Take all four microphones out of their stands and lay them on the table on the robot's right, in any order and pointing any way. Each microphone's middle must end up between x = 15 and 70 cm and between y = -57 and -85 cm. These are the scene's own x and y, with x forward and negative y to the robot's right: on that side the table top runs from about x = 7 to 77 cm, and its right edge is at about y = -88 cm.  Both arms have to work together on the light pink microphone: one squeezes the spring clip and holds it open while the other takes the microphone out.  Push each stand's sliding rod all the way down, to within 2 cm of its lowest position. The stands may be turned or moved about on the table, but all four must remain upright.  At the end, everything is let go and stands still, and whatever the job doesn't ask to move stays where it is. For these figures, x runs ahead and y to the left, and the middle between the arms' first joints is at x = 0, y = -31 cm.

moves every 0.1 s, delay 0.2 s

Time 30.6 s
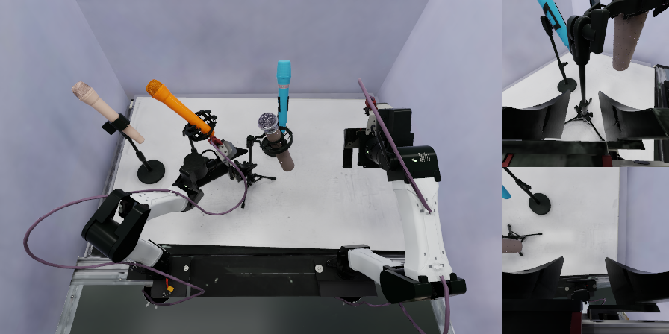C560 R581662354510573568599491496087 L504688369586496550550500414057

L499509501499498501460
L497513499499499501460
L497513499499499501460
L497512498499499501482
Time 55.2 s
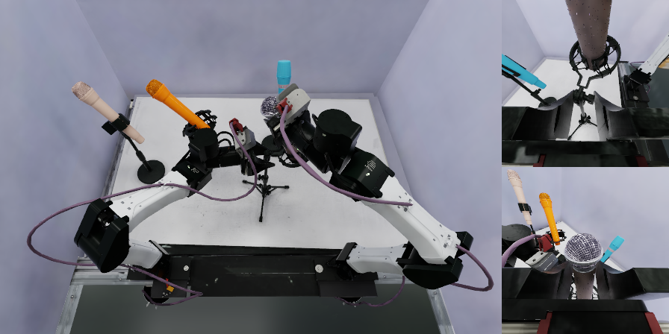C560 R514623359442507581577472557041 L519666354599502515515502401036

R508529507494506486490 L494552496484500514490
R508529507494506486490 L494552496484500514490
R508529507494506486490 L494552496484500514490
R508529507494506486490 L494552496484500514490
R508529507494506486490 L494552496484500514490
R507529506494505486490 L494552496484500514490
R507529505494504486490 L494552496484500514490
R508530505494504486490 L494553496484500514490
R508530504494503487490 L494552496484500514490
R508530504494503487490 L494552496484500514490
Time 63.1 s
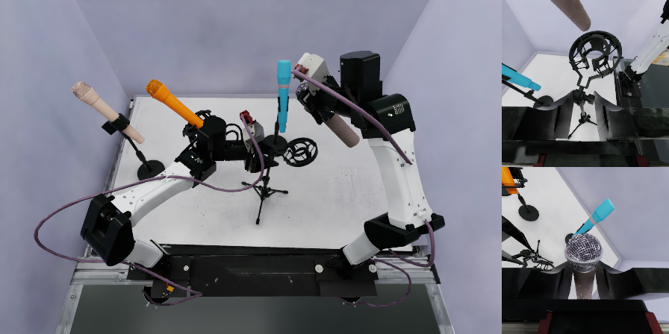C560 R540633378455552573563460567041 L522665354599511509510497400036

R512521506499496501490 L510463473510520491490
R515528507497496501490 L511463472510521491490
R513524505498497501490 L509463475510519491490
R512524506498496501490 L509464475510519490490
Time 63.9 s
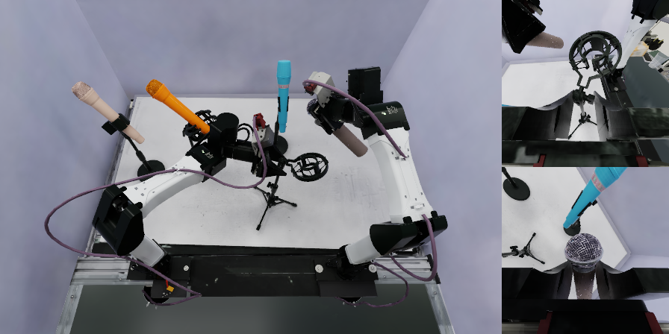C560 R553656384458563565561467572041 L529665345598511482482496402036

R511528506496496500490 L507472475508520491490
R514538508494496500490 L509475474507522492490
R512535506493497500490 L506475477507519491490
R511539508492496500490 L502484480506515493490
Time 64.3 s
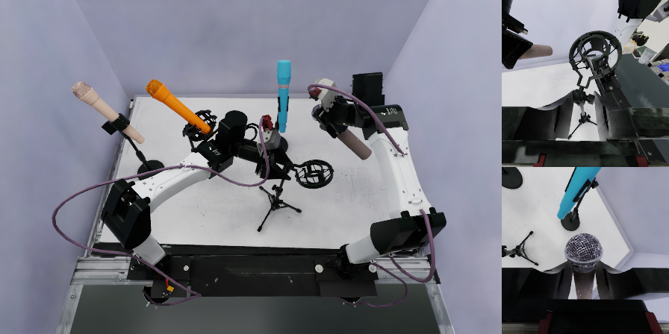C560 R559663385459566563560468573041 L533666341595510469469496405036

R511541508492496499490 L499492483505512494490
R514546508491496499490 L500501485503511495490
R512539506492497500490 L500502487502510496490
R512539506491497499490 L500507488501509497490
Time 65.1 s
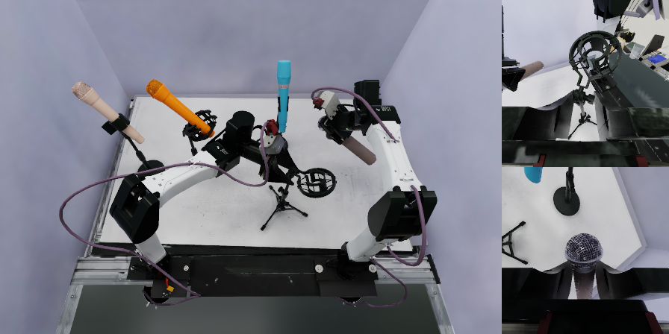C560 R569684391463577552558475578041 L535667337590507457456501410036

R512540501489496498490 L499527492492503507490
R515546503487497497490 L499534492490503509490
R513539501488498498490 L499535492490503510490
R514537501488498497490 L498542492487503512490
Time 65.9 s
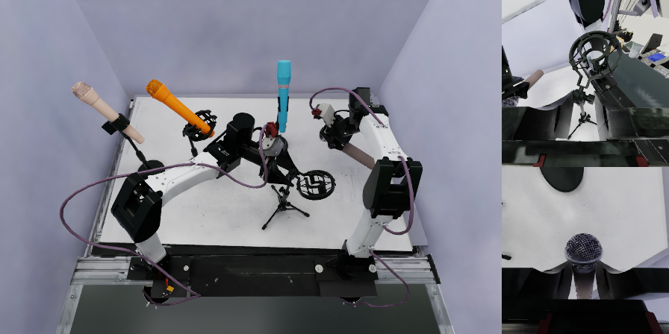C560 R577707397467587536553486584041 L535669337589507455454502411036

R517535496486498494490 L493564487482502517490
R519539498485498493490 L492571486481501518490
R516533496487499495490 L492567486481501518490
R515536491487499495490 L492564486481501517490
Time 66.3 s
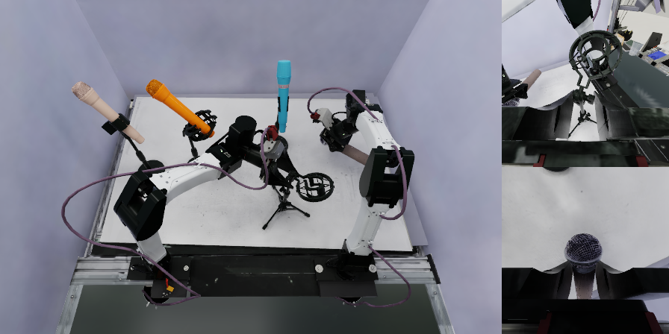C560 R581718400471592527550490586041 L535673337589507454454501411036

R513536490488499496490 L491561485481501517490
R513539493489499496490 L491561484481501517490
R510543493491500497490 L490564484481501517490
R508543492493501498490 L490568483481501517490
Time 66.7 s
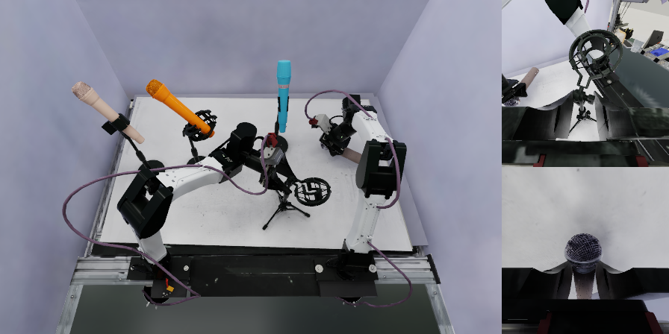C560 R584729401475595519548495587041 L535681337589508454454501411036

R506528492495501499490 L489571482481501517490
R504518489495501500490 L488572482481501517490
R504512487494501500490 L488571481480501517490
R503510485494501501490 L488567481480501517490
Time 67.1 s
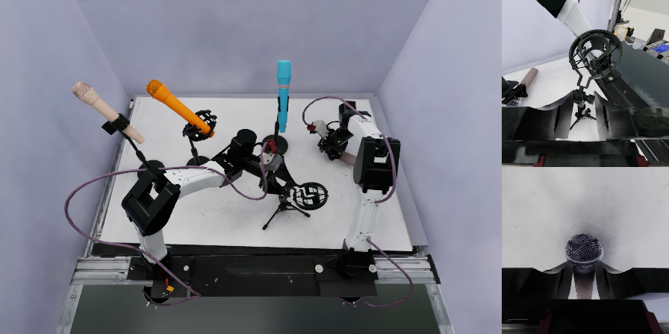C560 R586739403478596517548496588041 L535689337589508455454501411036

R503510483493501501490 L487562480480501517490
R503510482492501501490 L487557480480501517490
R502510481492501501490 L487553480480502517490
R502510481492501501490 L487554480480502517490
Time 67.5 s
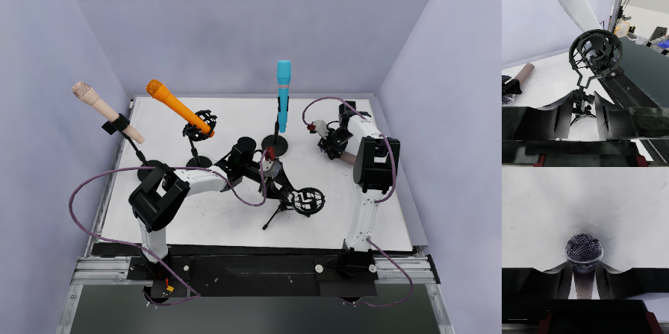C560 R586739404478596519548494588041 L535697337589508455455501411036

R502510481492501501490 L487556480480502517490
R502510481492501501490 L486559480480501518490
R502510481492501501490 L486559480481501518490
R502509483493501501490 L486556481482501517490
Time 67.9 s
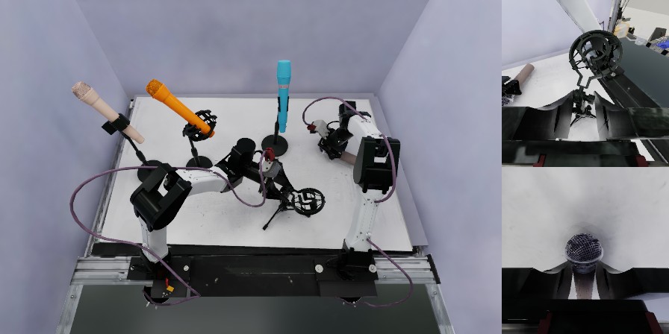C560 R586739404478596518548494588041 L535697337589507454454501411036

R501508485493501500490 L487555481482501517490
R501508486494500500490 L487555481482501517490
R501508486494500500490 L487555481482502518490
R501508486494500500490 L487555481482502518490
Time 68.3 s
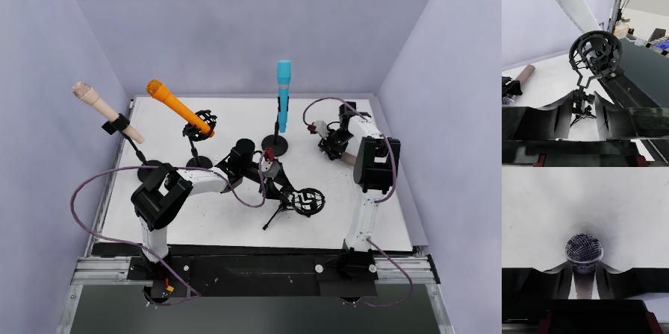C560 R586739403478596518548495587041 L535697337589506454454501411036

R501508486494500500490 L487555481482502518490
R501508486494500500490 L486556480482502518490
R501508486494500500490 L486556480482502518490
R501508486494500500490 L486556481482502518490
R501508486494500500490 L487555481482502518490
R501503486494500500490 L488545483486502514490
R501499486494501500490 L489535484490502511490
R501499486494501500526 L490525486494502508490
R501500486494501500526 L491515488498501505490
R501488486494501501525 L494507492502501502490
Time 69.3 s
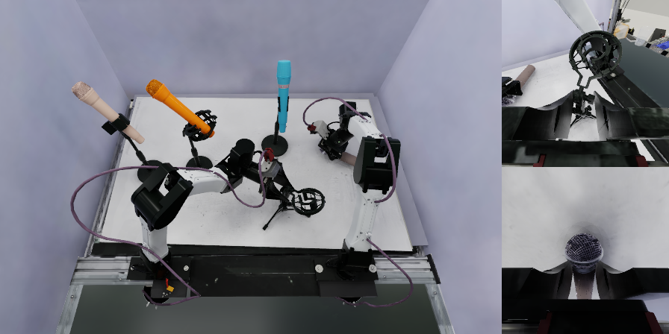C560 R586739403478596518548495587041 L535697337589506454454502411036

R499476488496501501500 L497498498506500499490
R496461493500502503500 L498498498506501499490
R493446500506504504500 L498499498505501499490
R491434505510505505500 L497499497504501499490
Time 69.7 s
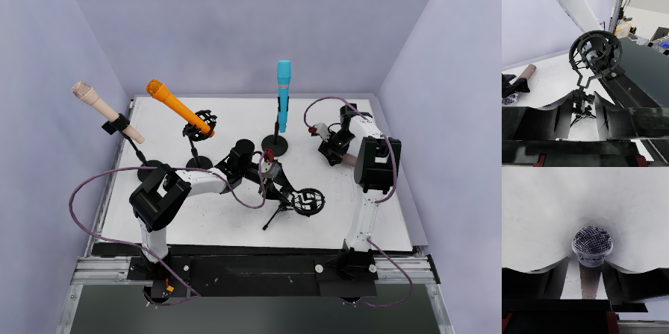C560 R587739398477597511549502587065 L535697337589507456456502410036

R487426507516508509509 L497499497504501499490
R482426507519510512509 L497499497504502499490
R481439505518510513506 L497499497504502499490
R478450501518511515500 L497499497504502499529
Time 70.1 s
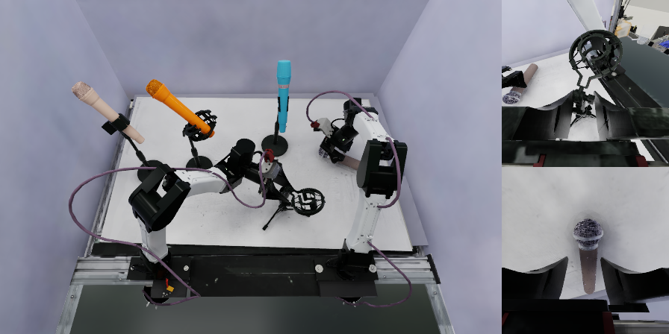C560 R586727397476596516552499586071 L535697337589508456456502410036

R475457502519512517500 L497499497504501498529
R473459502521513519500 L498499497503501498527
R472453507525514519500 L498496497503502498500
R470449511528515520500 L488493503503501497500
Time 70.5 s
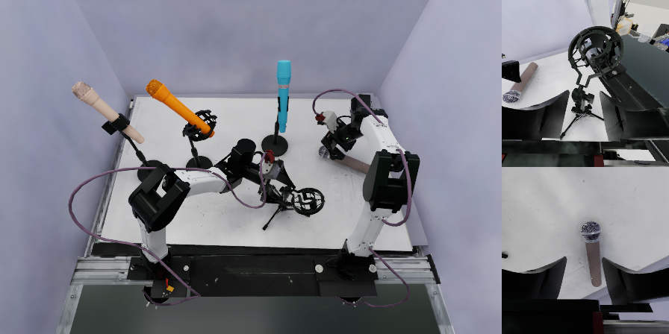C560 R582716393469590530560494579074 L535698337589509456456503410063

R468447513529514520500 L477492510503500497500
R467447514528513520500 L467493517503495496500
R465447515527511519500 L459492524503490494500
R467451515523509517500 L464485519505491493500
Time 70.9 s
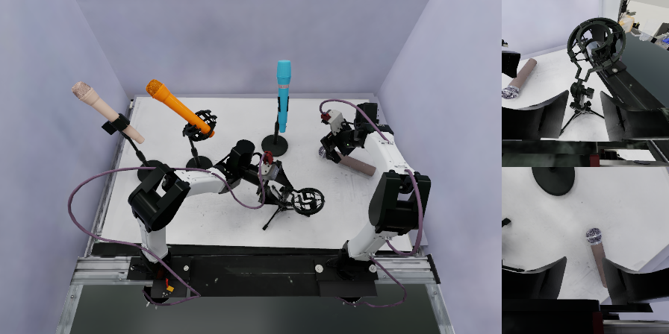C560 R577708390465579550573490567074 L532701339590511458458501409064

R465449513523509517500 L473478517507488490492
R463446511524509518500 L481475517509485489492
R468451510521508515500 L487475514508486489494
R469446510521509514500 L490475516508485489500
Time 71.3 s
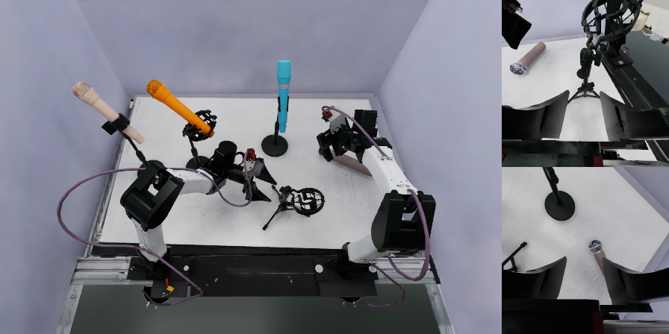C560 R569700390462565566581489558074 L521707345595511471471497404059

R469443512522510514500 L493472518509483488500
R468446509521510514500 L492474517509483489500
R466444507521510515500 L492476519509482489500
R467440508521511515500 L492474522509482489500
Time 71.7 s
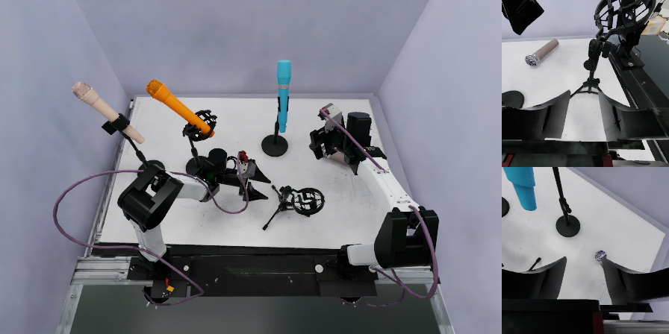C560 R559692389460552576585491551074 L518709348599509486486497401056

R467439507521511516500 L492475523509481489500
R477449507518509513500 L494475519509486490500
R478448507518510514500 L493479523508485491500
R477447508519511515500 L493483527507483491500
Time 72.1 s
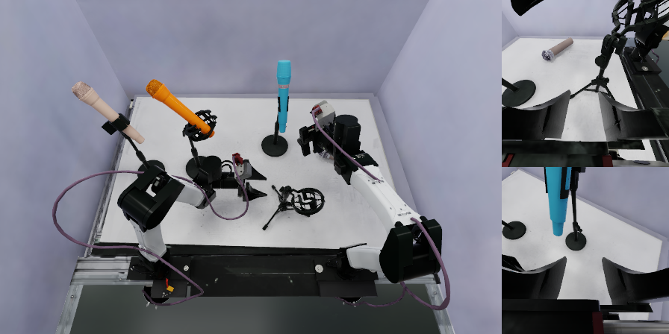C560 R548683389460538584589493545074 L516710353600507503503499400056

R473446506520510515500 L492489527506482492500
R474446506521511517500 L490495535504481493500
R480446509522512518500 L490495542505481494500
R483447510522513518500 L491493546505481494500
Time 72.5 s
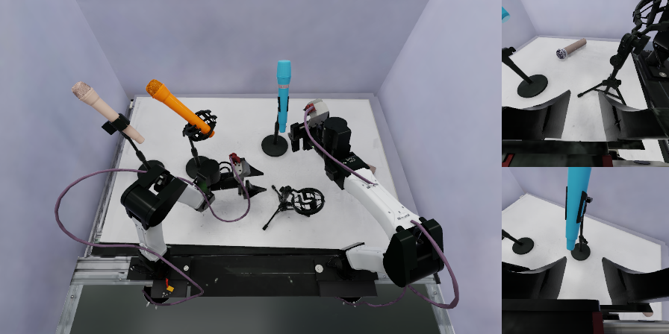C560 R540676389463527589592495539074 L515712359598505518518501402056

R484451512521512518500 L493490551506483494500
R486456515520511517500 L497485554508484494500
R488462516519511517500 L498485556508485494500
R492467513516509515500 L498482544508489494500
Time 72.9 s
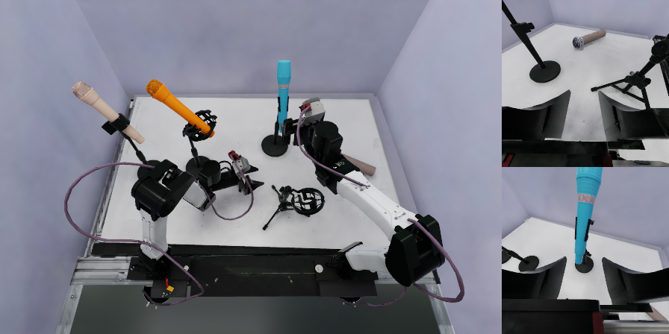C560 R535668391470511595595500531074 L512720370593509535535498406056

R493468515514506513500 L501484543506488494500
R494468517511504511500 L503485544506487494500
R493469521510502510500 L506488550505485494500
R493466518509502509500 L504487541504488494500
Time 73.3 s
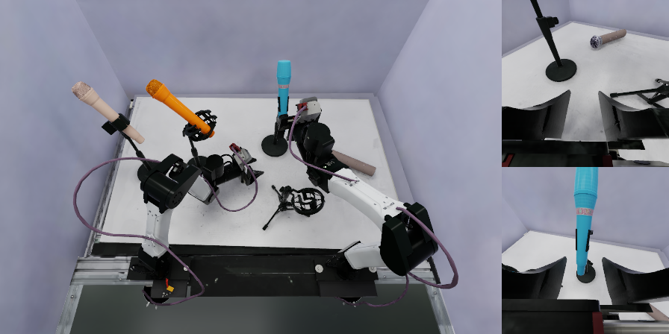C560 R532666396476502597597503524074 L511723382588509547547500412056

R494460512511501509500 L506486538504488494500
R497458507511501509500 L509483536504488494500
R498460505511501509500 L513481537505488493500
R498462504510501509500 L512482533504489494500
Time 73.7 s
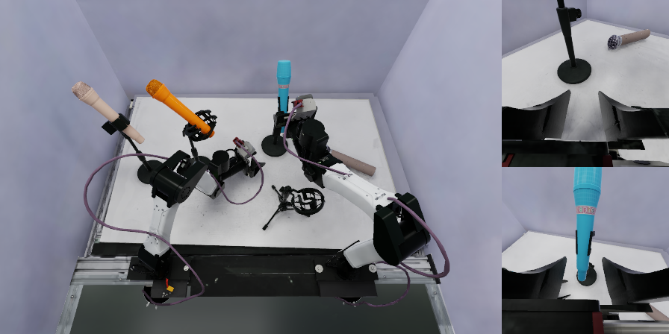C560 R530668400477502597597504523074 L512727394581509558559500419056

R498462504510501509500 L511481523504493494500
R498463504510501509500 L511479519504496494500
R498463504510501508500 L512476516505498494500
R498463504510501508500 L514475515505499494500
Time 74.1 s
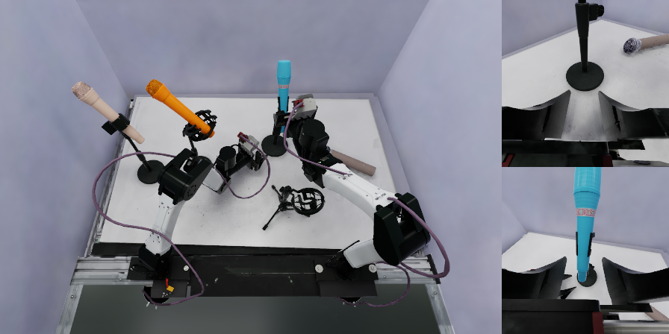C560 R530668400477502597597504523074 L514729402574510567567499426056

R498464504510501508500 L514475512506500494500
R498464504510501508500 L514475510506501494500
R498464504510501508500 L514475510505501494500
R498464504509501508500 L514474511505501493500
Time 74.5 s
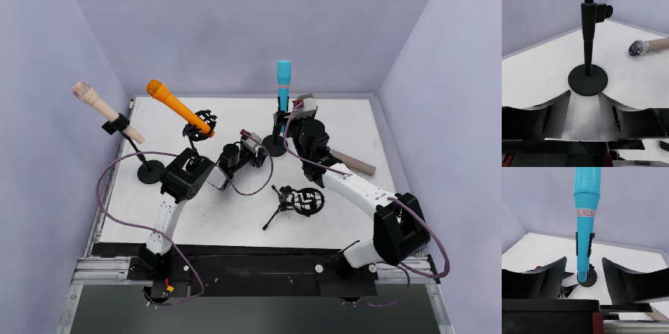C560 R530667400477501597597504523074 L516729406572510569569499428056

R498464504509501508500 L513473509506501493500
R498467503509501508500 L511473507506501493500
R499474502507500506500 L509474504506502494500
R499477502506500506500 L508473504506502494500
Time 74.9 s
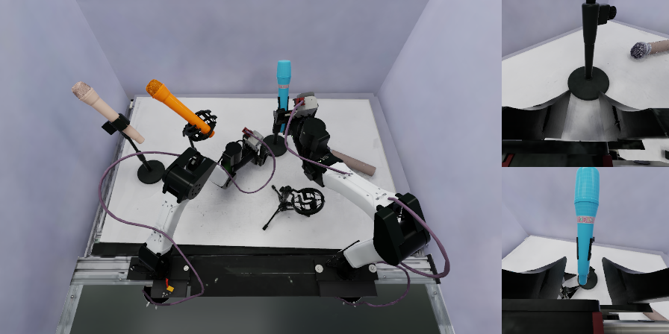C560 R530664400477498597597505523074 L518730408572511569570499428056

R499478502506500505500 L508472504506502493500
R499478501506500505500 L509471504507502493500
R498478501506500505500 L509471504507502493500
R498479501506500505500 L508470504507502493500
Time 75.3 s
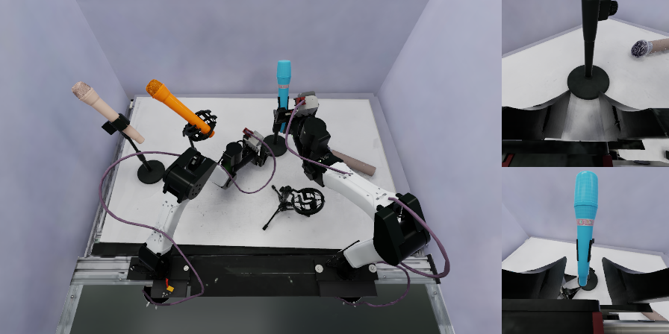C560 R530664400477497597597506523074 L518731408571512569570499428056

R498478501506500505500 L508470504507502493500
R498479501506500505500 L509470504507502493500
R498479501506500505500 L509470504507502493500
R498479501506500505500 L508470504507502493500
R498479501506500505500 L508470504507502493500
R498479501506500505500 L509470504507502493500
R499480501505500505500 L509470504507502493500
R499484501504500504500 L508470504507502493500
R500490501502500503500 L508470504507502493500
R500496500 L509470504507502493500
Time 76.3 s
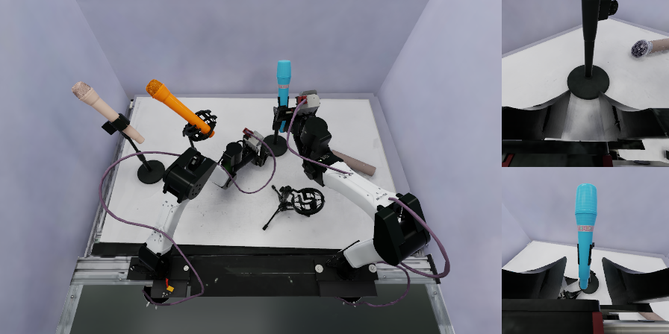C560 R530661401477494597597507523074 L518731408571512569570499428056

R500497500 L509470504507502493500
R500497500 L508470504507502493500
R500497500 L508470504507502493500
R500497500 L509470504507502493500
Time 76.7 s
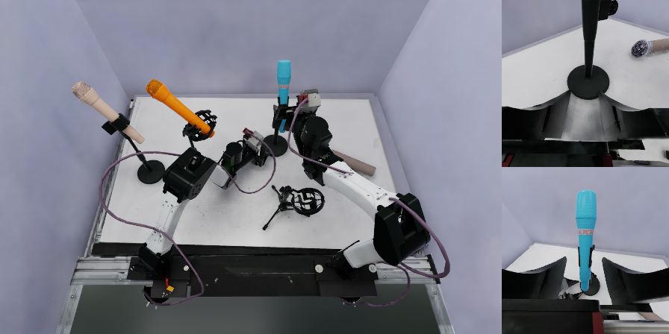C560 R530659401478492597597509523074 L518731408571512569570499428056

R500497500 L509470504507502493500
R500498500 L509470504507502493500
L508470504507502493500
L509470504507502493500
L508472504507502493500
L507474503506502494500
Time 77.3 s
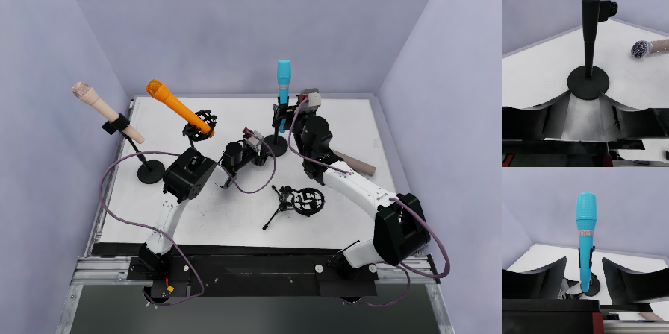C560 R530658401478491597597510523074 L518730408571511569570499428056

L507474503506502494500
L506474503506501494500
R499500508 L514467508508502492500
R497500516 L522460513510503491500
R494500528 L531455519512503490500
R492504534 L535456521512504490500
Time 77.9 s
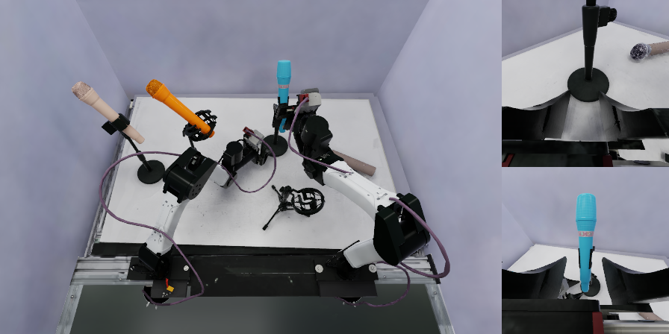C560 R530658401478491597597510523074 L519729408572510569570498428056

R490504536 L532466520508503492500
R489503534 L528476519505502494500
R489503527500497499500 L518484512503502496500
R489504522499497499500 L510487507502501497500
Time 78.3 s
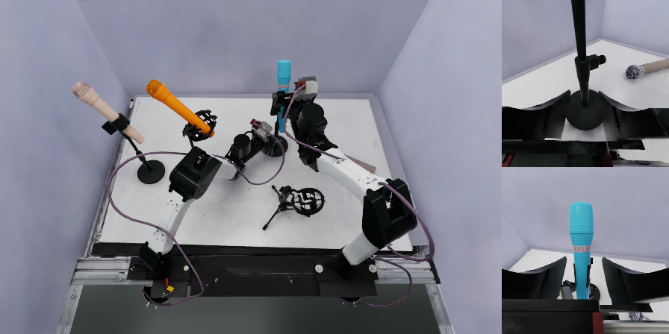C560 R529656413481490598597510520074 L529719416574498567567501426056

R491507512498497499500 L503490501501501498460
R493506506498497499500 L501489500502501497460
R495504500498497499460 L501487500502501497460
R495502499498497498460 L502487500502501497482
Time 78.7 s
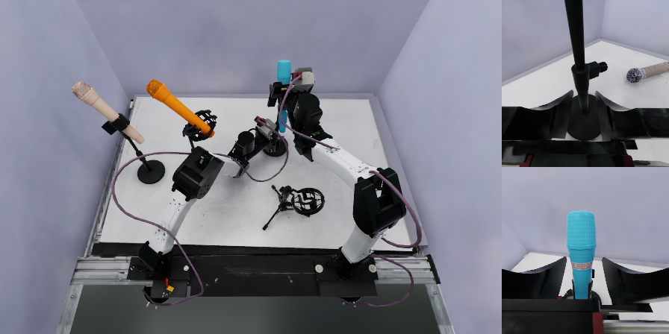C560 R527656419481489598597511520074 L532720418574498567567500426031

R495502499498497498460 L502490500502501498484
R496502499498498499463 L502492500502501499484
R497502499499498499463 L501494500502501499484
R497501499499498499464 L501496500501501499490
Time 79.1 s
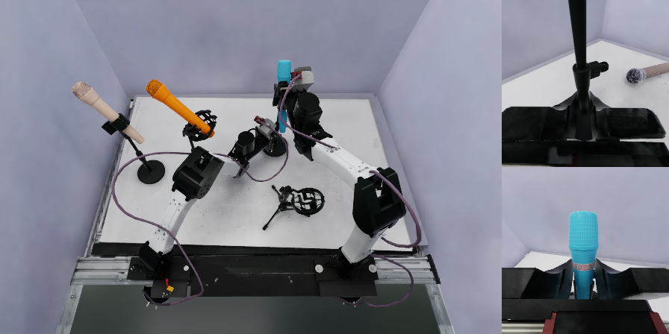C560 R527656420480490597597510521038 L532720418574499567567499426016

R498488499503498501490 L501508498498501502490
R499475499506498503490 L501519495496502504490
R498475499506498503490 L500530492493502506490
R498476499506498502490 L499542489491503509490
R498475498507498503490 L499553487488503511490
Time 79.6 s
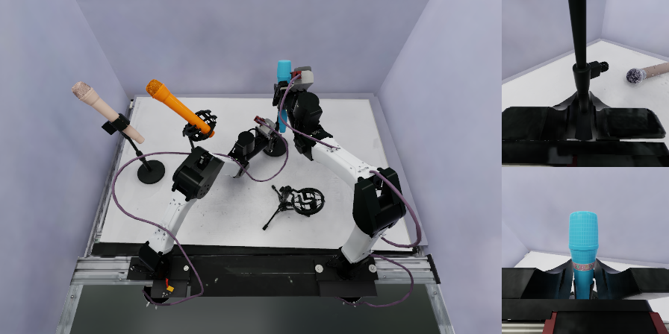C560 R527656420479491597597510521037 L532720418574499567567499426016

R499475498507499503490 L498563484486504513490
R500464499510497505490 L498563485486503513490
R501452499513496508490 L498561485487503513490
R502449500513494509490 L498561485487503513490
R502446500514493510490 L498561484487503513490
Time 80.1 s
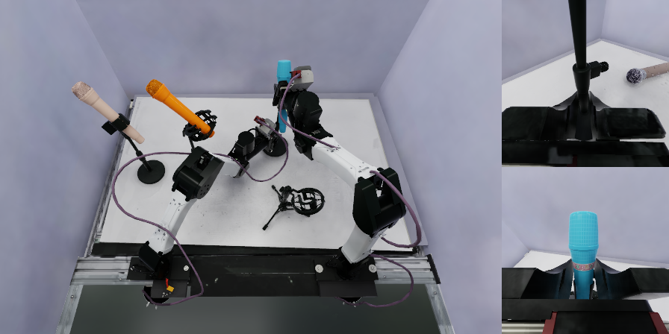C560 R527656420479491597597510522037 L532720418574499568568499426016

R502444500514493511490 L498561484487504513490
R502442500515493512490 L497561484487504513490
R501441502514493512490 L497561484487504513490
R500440503514492512490 L497561484487504513490
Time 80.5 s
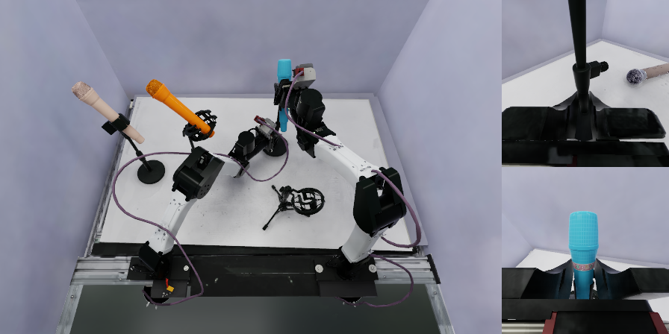C560 R527656421475493596596512526037 L532720418573499568568498427016

R497440507513493511490 L497562483487504513490
R495440509512494509490 L497562483488504514490
R493434515511496507490 L497563482488505514490
R492428519510496507490 L498563481489506515490
